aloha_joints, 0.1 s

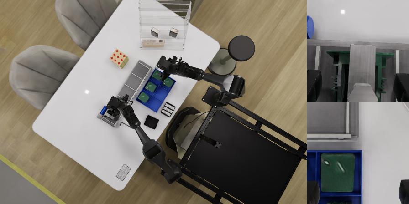R joints 11 97 -80 -8 45 17, 419 -218 163, 47 1 -88, 5 -100 2, 69. L joints -24 140 -123 17 54 -35, 547 118 68, 50 2 -87, 2 -100 -1, 62. Camera 326 31 1187, 3 -4 -100, -83 -56 0
[-0.420, 2.436, -2.140, 0.289, 0.940, -0.607, 0.69, 0.195, 1.697, -1.391, -0.139, 0.784, 0.291, 0.77]

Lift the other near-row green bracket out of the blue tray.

[-0.444, 2.292, -2.054, 0.356, 0.972, -0.620, 0.71, 0.195, 1.697, -1.391, -0.139, 0.784, 0.291, 0.78]
